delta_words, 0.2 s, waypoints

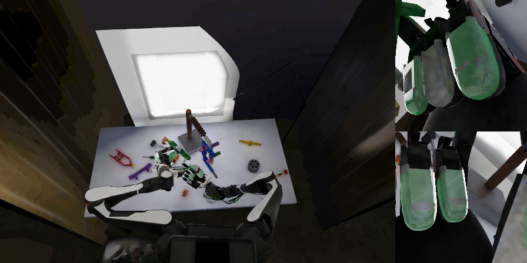R -56 1129 546, -15 -67 72, 70 -59 -41, 43, tips 44 111 75, 49 42 81, 24 79 11, 36 79 -5, 51 78 -21. L -112 1026 594, 46 -11 88, -64 65 41, 27, tips 20 -102 68, 22 -47 70, 16 -78 7, 32 -76 -5, 50 -74 -17. Camera 1306, 0 83 56, 100 0 0

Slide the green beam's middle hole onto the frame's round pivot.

R left 1 up 3 away 3 ccw 1 open 6t500499500i500501500 L right 0 tipnear 1 tipleft 1 close 20t500500500i500500500
